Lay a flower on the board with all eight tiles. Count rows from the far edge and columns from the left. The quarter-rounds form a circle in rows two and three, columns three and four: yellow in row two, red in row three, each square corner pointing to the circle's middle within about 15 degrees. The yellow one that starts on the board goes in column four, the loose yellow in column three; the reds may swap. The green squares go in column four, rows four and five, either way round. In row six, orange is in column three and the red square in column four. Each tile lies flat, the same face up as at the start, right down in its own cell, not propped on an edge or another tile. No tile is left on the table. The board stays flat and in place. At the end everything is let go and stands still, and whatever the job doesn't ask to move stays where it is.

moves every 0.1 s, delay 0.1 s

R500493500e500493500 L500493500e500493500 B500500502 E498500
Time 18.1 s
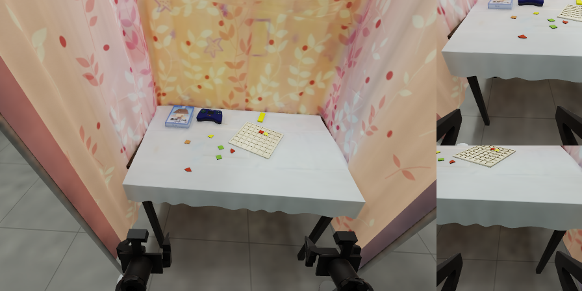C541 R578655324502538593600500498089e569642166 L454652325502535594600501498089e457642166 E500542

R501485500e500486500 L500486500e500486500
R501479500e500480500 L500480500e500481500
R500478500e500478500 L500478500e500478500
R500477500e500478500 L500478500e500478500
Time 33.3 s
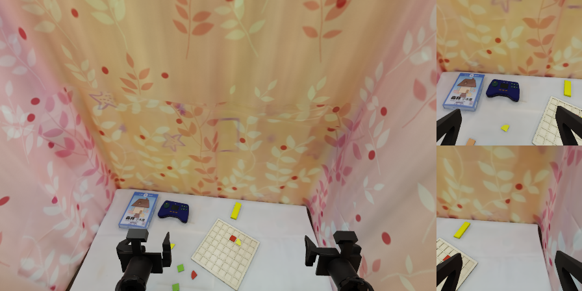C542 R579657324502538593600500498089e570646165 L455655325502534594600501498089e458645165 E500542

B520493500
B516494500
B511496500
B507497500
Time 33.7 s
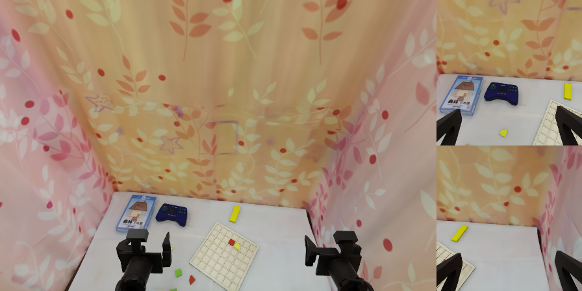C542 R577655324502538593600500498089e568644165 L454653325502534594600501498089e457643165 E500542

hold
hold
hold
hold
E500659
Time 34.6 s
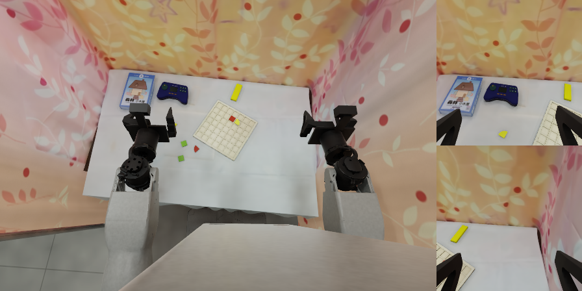C573 R578647325501538593600500499089e570636166 L454645325501534594600501498089e458635165 E500573

hold
hold
L504504503498503500500
L508508505497506500500
L515517509492515501500
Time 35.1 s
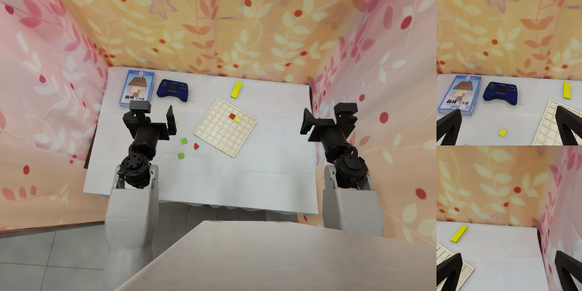C573 R578647325501538593600500499089e570636166 L455645325503536593600501496089e456635167 E500574

L522526513487522502500
L527536519484529506500
L531540524484532508500
L540549527483536510500e425500579
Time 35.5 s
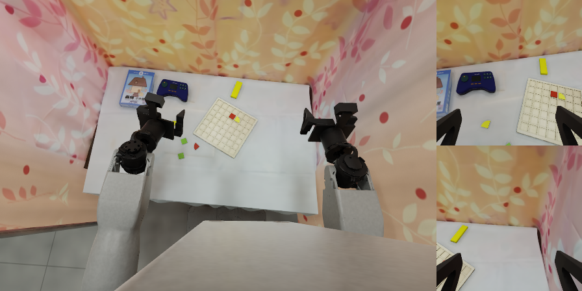C573 R578647325501538593600500499089e570636166 L465656329528550582595500468089e441637177 E500574

L542556530481538512500e427496596
L543560534481541516500e433490612
L544565536481545519500e443484628
L549574539480550524500e454478646
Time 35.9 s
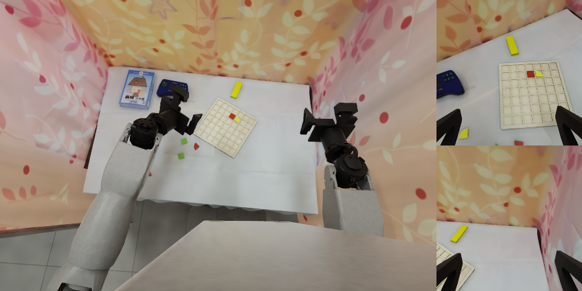C573 R578647325501538593600500499089e570636166 L479669335547563561579500439089e425638197 E500574

L553583541479556529500e471472663
L555592544479563536500e489465680
L558600549480571543500e512458695
L553601548482573546500e526454694
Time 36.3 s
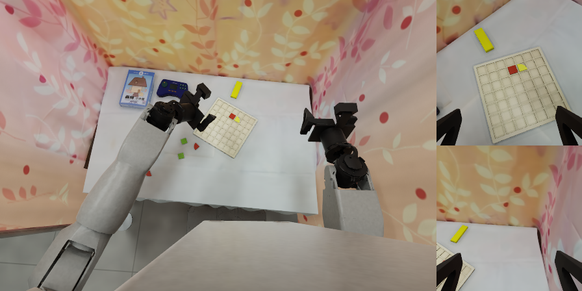C573 R578647325501538593600500499089e570636166 L492679339555572542561500421089e421637216 E500574

L542596547485571548500e533452685
L538598548487575552500e551448685
L528592548489571552500e556448673
L526594549493578558500e574444672
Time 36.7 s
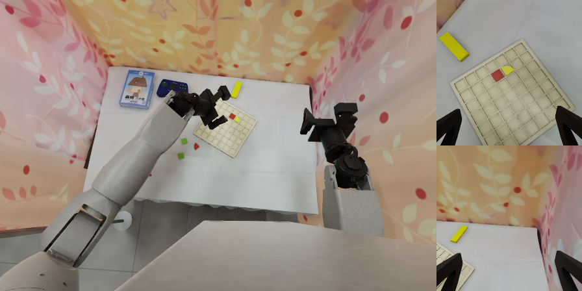C573 R578647325501538593600500499089e570635166 L505690342556579525539501408089e422635234 E500574

L525594551497585563500e593441666
R500498499e500501500 L517590551501585564500e599443655
R499497499e500507500 L509588552505585565500e602449641
R499499500e500510500 L501582549506577560500e598456623
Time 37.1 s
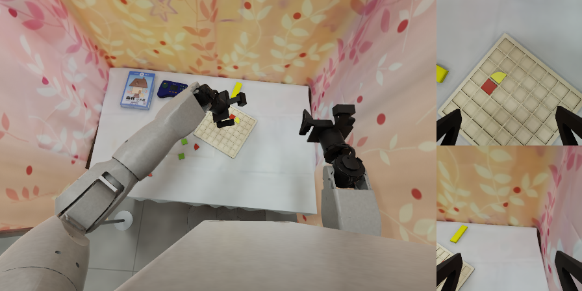C573 R579649323502538593600500498089e569636165 L515703344548588508509504401089e430633252 E500574

Re500513501 L495574547506569555500e592463606
R500503500e500512501 L488561545506559548500e583468588
R501505500 L483545543506547540500e571471570
R501503500 L481526540505535532500e556473553
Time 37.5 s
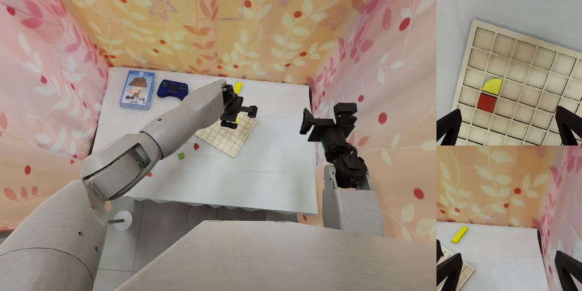C573 R578648325501538593600500499089e570636166 L519719347523597497469504405089e443627269 E500574

L483510536504523522500e540479537
L491499527503511511500e522488521
L499496513501502502500
L498501502
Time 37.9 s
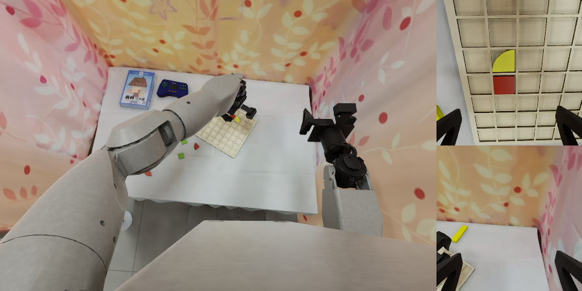C573 R578648325501538592600500499089e570636166 L515723357499600499446499416089e456620281 E500574

L499503497
L499503498
L499503498
L499502498
L499502499
L499502499
hold
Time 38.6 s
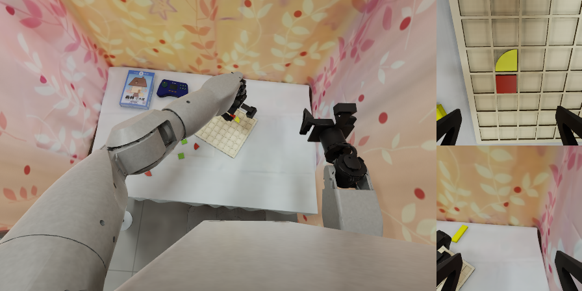C573 R578648325501538592600500499089e570636166 L515723357500600498446499416089e456620281 E500574

hold
L504506494500500500460
L508510488501499501460
L505515493500499501460
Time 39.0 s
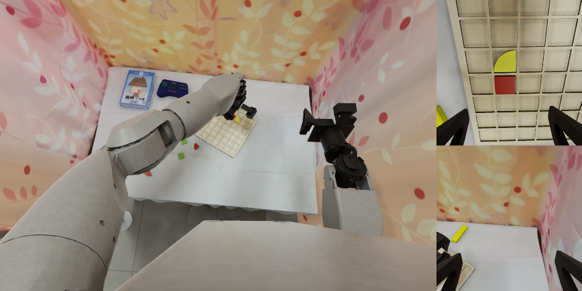C573 R578648325501538592600500499089e570636166 L515724356499600498447498415065e457620281 E500574

L502517501500500500480
L502511507500500499495
L500505508
L501502507
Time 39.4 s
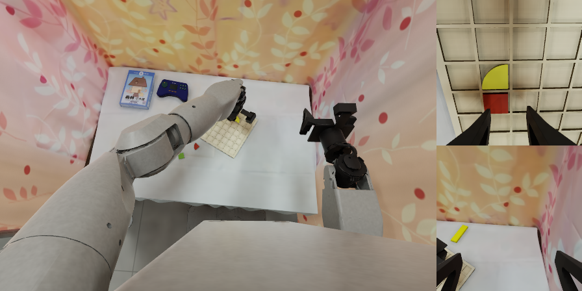C573 R578648325501538592600500499089e570636166 L515730354499600497447497415034e461621279 E500574

L501501507
L503500505
L503499504
L503498503
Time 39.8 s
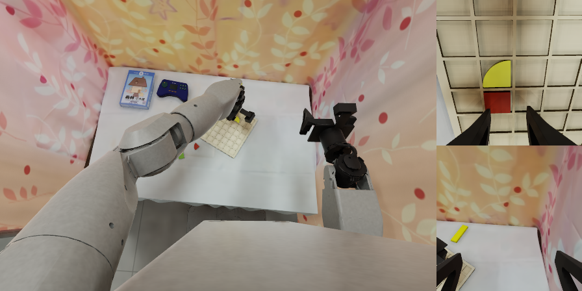C573 R578648325501538592600500499089e570636166 L515731355499600497447497415034e463621280 E500574

L502498504
L502499504
L502499503
L502498503
L502499502
hold
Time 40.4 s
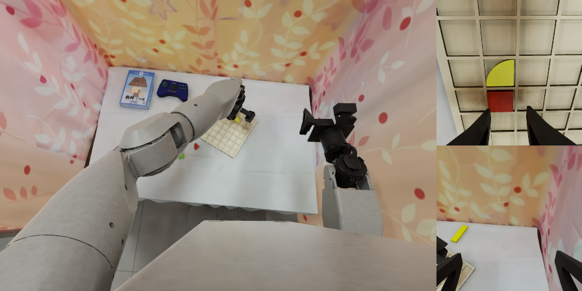C573 R578648325501538592600500499089e570636166 L515731356499600498447497415034e463621280 E500574

hold
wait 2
L500503503
L499504505
L499505506
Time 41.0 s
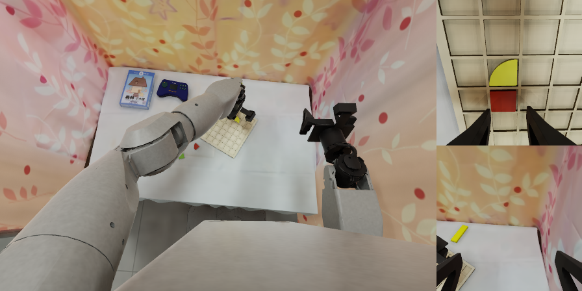C573 R578648325501538592600500499089e570636166 L515731357499600498447498415034e464621280 E500574

L500505505
L500505503
L500505500
L500505498
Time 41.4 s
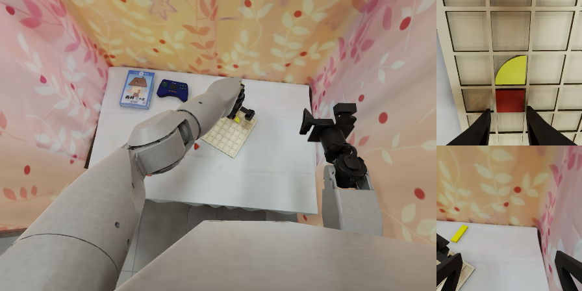C573 R578648325501538592600500499089e570636166 L515733359499600498447498415034e468620281 E500574

L499504498
L499503498
L499502498
L499502499
L499502499
L500502499
L499502499
hold
L500501500501500500487
L500501500501500500487
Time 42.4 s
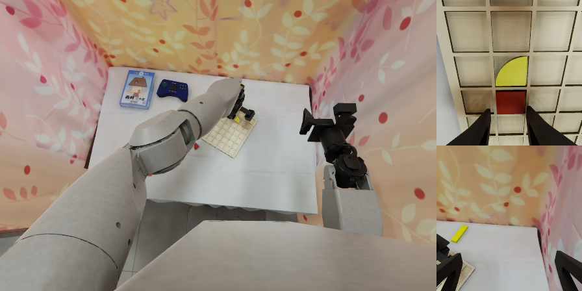C573 R578648325501538592600500499089e570636166 L515733359499600498447498415031e468620281 E500574

L498501501500500500493
L499502500
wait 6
L499501499
L498501498500499501500
L497498498
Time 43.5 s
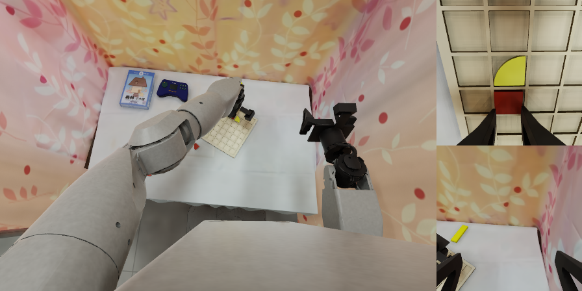C573 R578648325501538592600500499089e570636166 L515733359499600498447498415023e468620281 E500574

L497496498
L495489495501500501500
L492484493502499502500
L484485483504500503500
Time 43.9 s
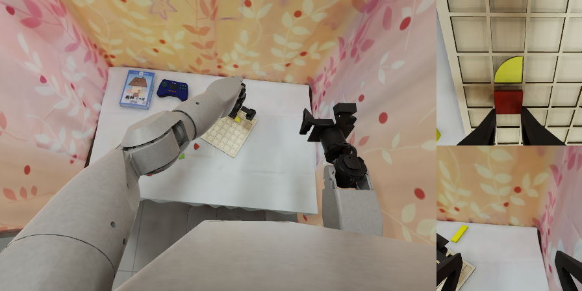C573 R578648325501538592600500499089e570636166 L516729358499600499448499415023e462620280 E500574

L482492481504500504500
L476495470505500505500
L482497476504500504500
L479497466505501504500
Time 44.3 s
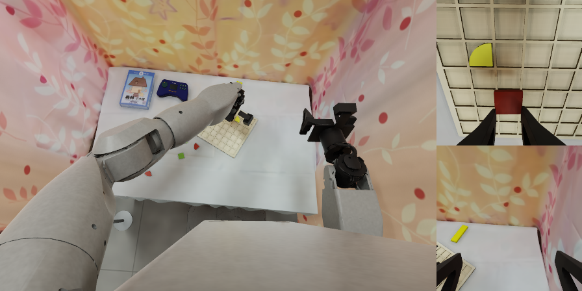C573 R578648325501538592600500499089e570636166 L510724351494600507447502415023e446622276 E500574

L471498458507500506500
L470502455508500507500
L468512458508499508500
L482516477506499505500
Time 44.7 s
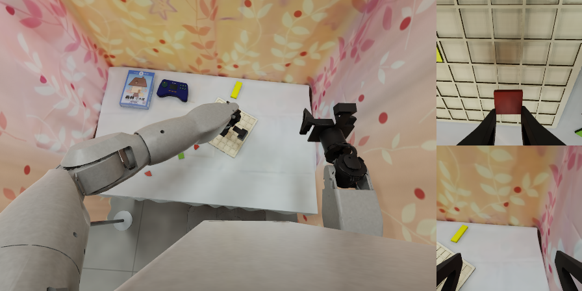C573 R578648325501538592600500499089e570636166 L501723337486597517447507416023e431624269 E500574

L496515492504500502500
L504511501
L505506506
L501505503
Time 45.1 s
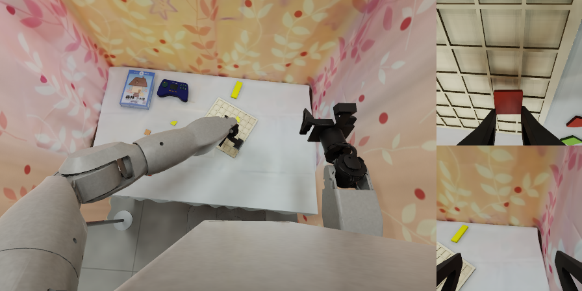C573 R578648325501538592600500499089e570636166 L499728332483596522446510416023e429626265 E500574

L500504503
L500502502
hold
hold
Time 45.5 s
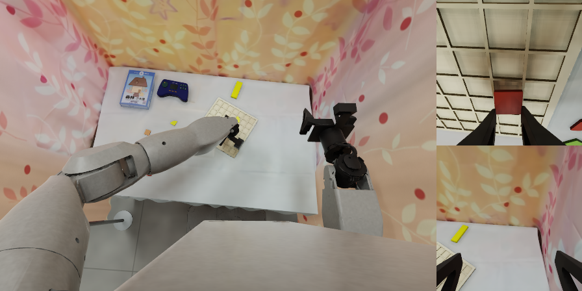C573 R578648325501538592600500499089e570636166 L499729333482596522446510416023e431626265 E500574

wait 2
L500504502
L500507503
L500507503500500499500
L501505500
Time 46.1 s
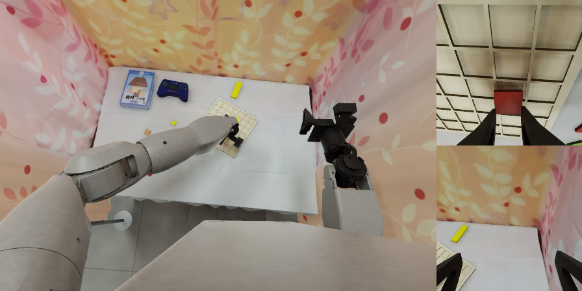C573 R578648325501538592600500499089e570636166 L499730334483596523446510416023e432626265 E500574

L501505499
L499505496
L498503494
L498502494
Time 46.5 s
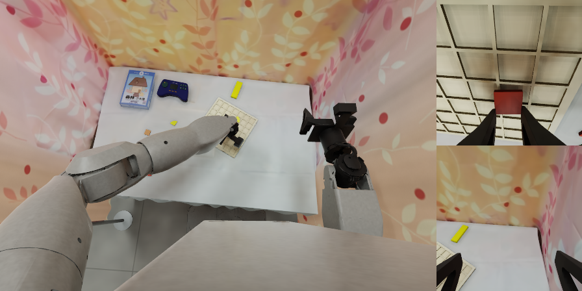C573 R578648325501538592600500499089e570636166 L500731335483596523447511416023e432627265 E500574

L498503494
L498503496
L499502497
L499502498
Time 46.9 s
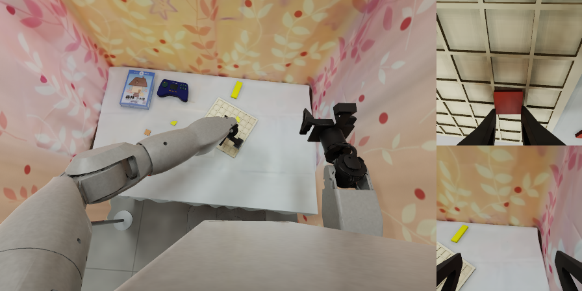C573 R578648325501538592600500499089e570636166 L499731334483596522446510416023e432627265 E500574

L498502498
L498502498
L499501499
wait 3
L502501498
L504501497
L504501497
L502501497
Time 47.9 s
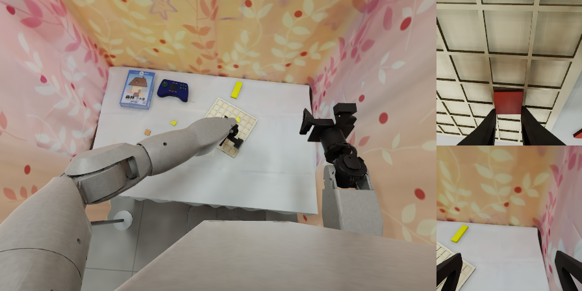C573 R578648325501538592600500499089e570636166 L499731333483596523447510416023e432627265 E500574

L501501499
L501501499
L501502499
L501502499
hold
L501501500500500500506
L501501499500500500506
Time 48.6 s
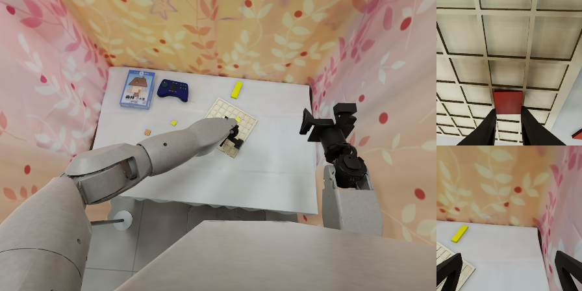C573 R578648325501538592600500499089e570636166 L500731333483596523447510416024e432627264 E500574

hold
hold
hold
hold
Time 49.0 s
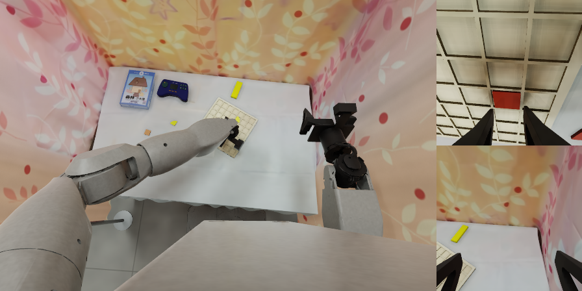C573 R578648325501538592600500499089e570636166 L500731332483596522447510416028e432627264 E500574

L499499502
L497497503
L501490506499500500500
L506482509498500498500
L522481521495500495500
L534482531492500493500
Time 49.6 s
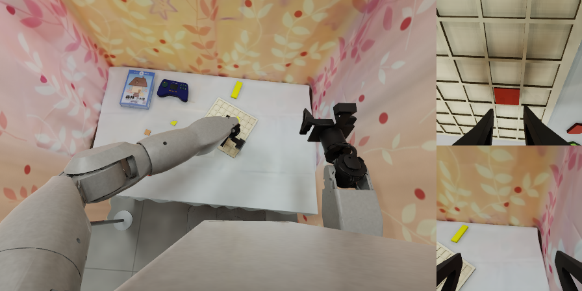C573 R578648325501538592600500499089e570636166 L502728332484597519447507416028e433626266 E500574

L545488539492500493506
L550492539492500492506
L534497524494500495500
L524502519494500496500
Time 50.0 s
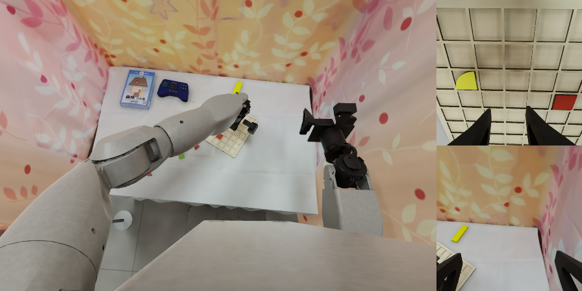C573 R578648325501538592600500499089e570636166 L517724345494600507448503415033e448624274 E500574

L518508521492500495500
L510513520494499497500
L510509516498500497500
L507506510
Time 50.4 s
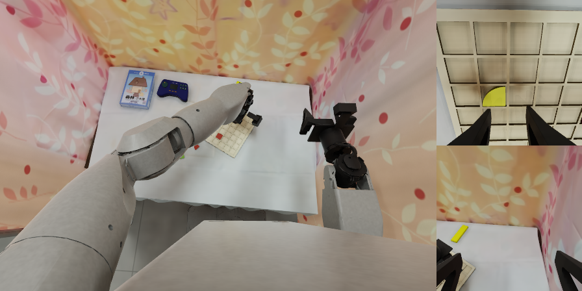C573 R578648325501538592600500499089e570636166 L522728351498600498448497415033e462622278 E500574

L502506506
L499504504
L498503505
L499501504
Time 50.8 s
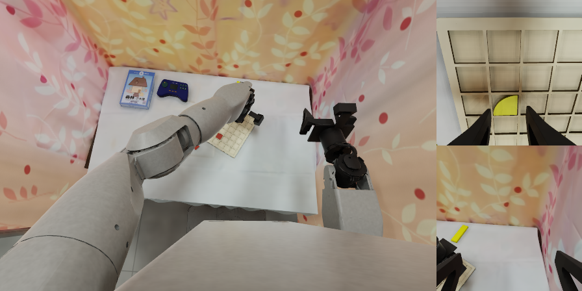C573 R578648325501538592600500499089e570636166 L523731352499600498447498415033e466622279 E500574

L500499504
L501498503
L501499503
L500499503
L500499503
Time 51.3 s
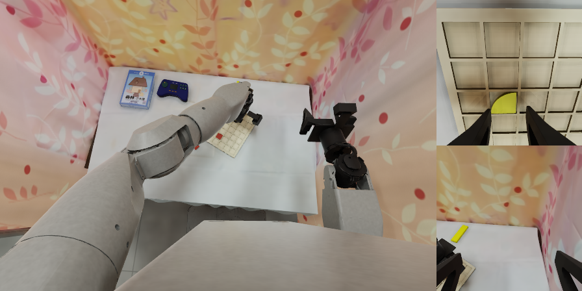C573 R578648325501538592600500499089e570636166 L522731353499600498447497415033e467622279 E500574

hold
hold
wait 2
L499504501
L498506502
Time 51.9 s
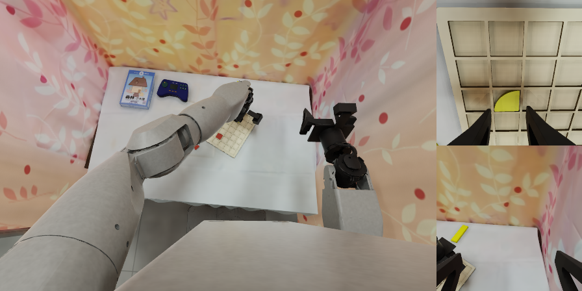C573 R578648325501538592600500499089e570636166 L523731353500600498447498415033e467621279 E500574

L498506501
L499505501
L499505502
L500504501
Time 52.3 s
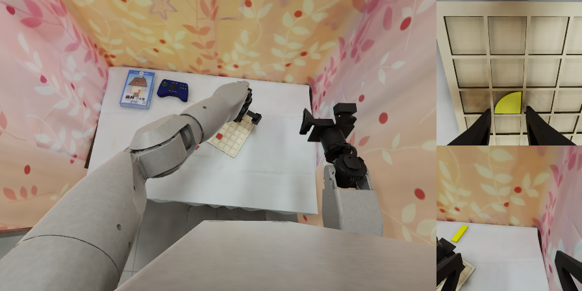C573 R578648325501538592600500499089e570636166 L522732354500600498447498415033e468621279 E500574

L501503501
L501502501
L501502501
hold
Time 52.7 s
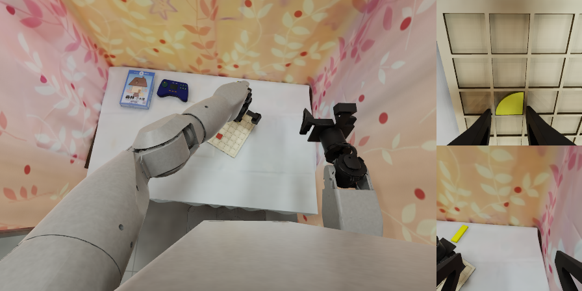C573 R578648325501538592600500499089e570636166 L522733355500600498447498415033e470621279 E500574

hold
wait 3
L500501500500500500488
L500501500500500500488
L499501499500500501493
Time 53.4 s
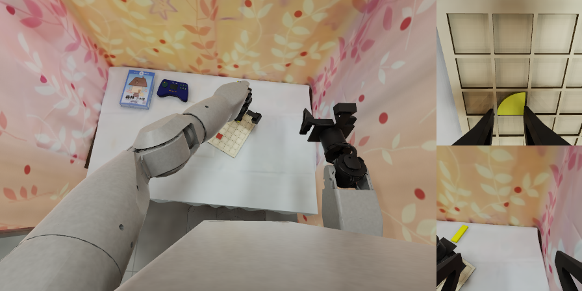C573 R578648325501538592600500499089e570636166 L522733355500600499447499415026e470621280 E500574

hold
hold
hold
hold
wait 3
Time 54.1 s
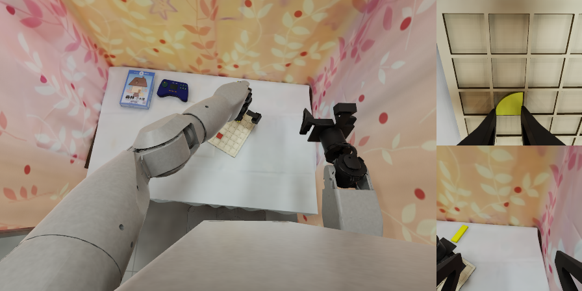C573 R578648325501538592600500499089e570636166 L522733355500600498448498415023e470621280 E500574

hold
L499500500
L500497500
L499495500
L496488501502500502500
L493482502504500504500
L486483505508501510500
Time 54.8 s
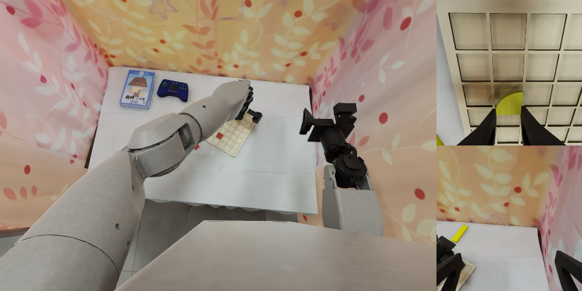C573 R578648325501538592600500499089e570636166 L522729355497600500448499415023e466621280 E500574

L479488508512500515500
L486498511509500511500
L496506512505501505500
L502508511
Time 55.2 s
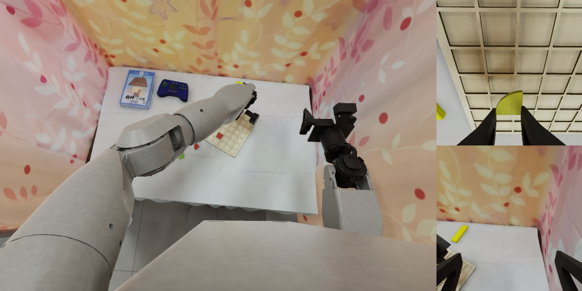C573 R578648325501538592600500499089e570636166 L515726357481598512448501415023e461621280 E500574

L504506507
L504504504
L502503503
L501502503
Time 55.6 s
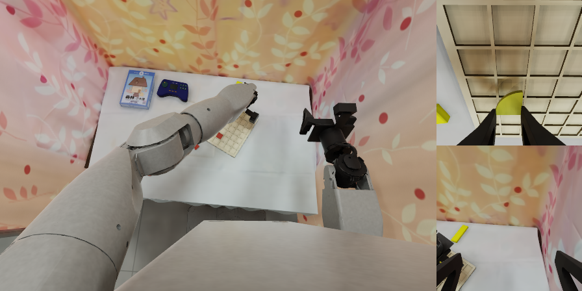C573 R578648325501538592600500499089e570636166 L515729360480597513447501415023e466620280 E500574

L501501502
L502500501
L502500501
L502500501
L502500501
L502500501
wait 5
L500504499499500499500
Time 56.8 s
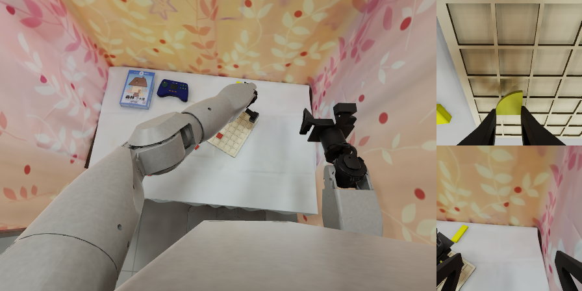C573 R578648325501538592600500499089e570636166 L516729360480597514447501415023e467620281 E500574

L501507497
L500509496499500499500
L500508496
L499507496
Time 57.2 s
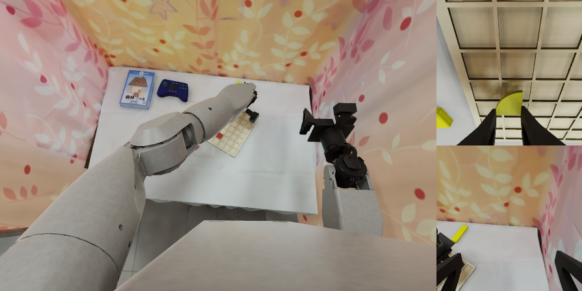C573 R578648325501538592600500499089e570636166 L516730361482597513447502416023e468620281 E500574

L499506496
L498505495
L498504494
L497504493
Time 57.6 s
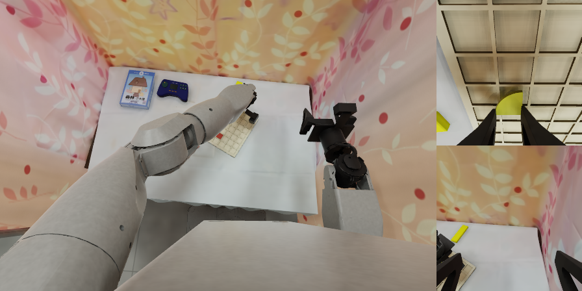C573 R578648325501538592600500499089e570636166 L516731360482598513447502415023e469620280 E500574

L496504494
L496504496
L497503497
L498503497
